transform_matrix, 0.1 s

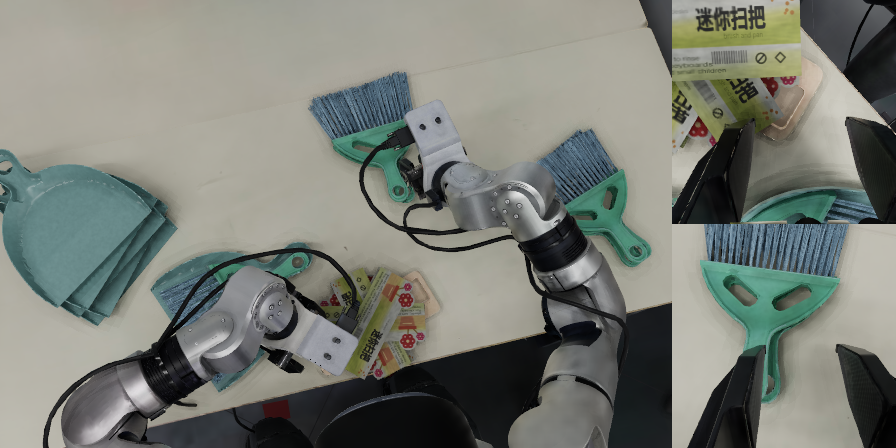R 386 -145 73, 62 11 -78, 21 -98 2, 41. L 184 47 46, -28 -26 -93, -72 69 3, 52. Camera 88 38 937, 26 -6 -96, -23 -97 0
right matrix: 0.756 0.211 0.619 0.386 0.179 -0.977 0.114 -0.145 0.629 0.024 -0.777 0.073; gripper: 0.041
left matrix: -0.634 -0.721 -0.280 0.184 -0.675 0.692 -0.256 0.047 0.378 0.027 -0.925 0.046; gripper: 0.052

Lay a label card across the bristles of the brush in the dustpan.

right matrix: 0.767 0.077 0.637 0.395 0.060 -0.997 0.049 -0.161 0.639 0.001 -0.770 0.081; gripper: 0.042
left matrix: -0.785 -0.562 -0.259 0.191 -0.538 0.827 -0.165 0.035 0.307 0.009 -0.952 0.052; gripper: 0.057
